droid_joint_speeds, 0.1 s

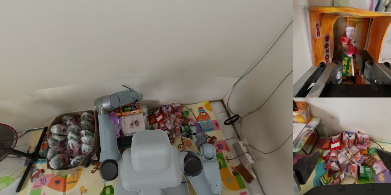R joints -122 68 69 136 27 -27 -30, 303 -311 386, 78 26 -57, 32 -95 0, 101. L joints 134 85 -53 -73 -88 25 27, 570 101 276, 12 -1 -99, -98 -18 -12, 21. Camera -86 18 1635, 48 -3 -88, -8 -100 -1

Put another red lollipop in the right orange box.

[0.00, 0.00, 0.00, 0.00, 0.00, 0.00, 0.00, 0.00, 0.27, -0.11, -0.28, 0.20, 0.59, 0.04, 0.10, 1.00]
